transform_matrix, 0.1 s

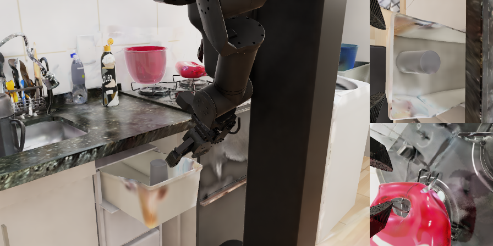R 545 -535 380, 42 -26 -87, 53 85 0, 53. L 6 194 199, 60 0 -80, 0 -100 0, 95. Camera -718 893 668, 67 -67 -31, -71 -71 0
right matrix: -0.737 0.530 0.418 0.545 0.462 0.848 -0.260 -0.535 -0.493 0.001 -0.870 0.380; gripper: 0.053
left matrix: 0.800 -0.001 0.600 0.006 -0.004 -1.000 0.003 0.194 0.600 -0.005 -0.800 0.199; gripper: 0.095

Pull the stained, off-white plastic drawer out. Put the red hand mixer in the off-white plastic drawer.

right matrix: -0.744 0.516 0.425 0.554 0.447 0.856 -0.258 -0.533 -0.497 -0.002 -0.868 0.383; gripper: 0.052
left matrix: 0.799 -0.010 0.601 0.006 -0.008 -1.000 -0.005 0.192 0.601 -0.001 -0.799 0.199
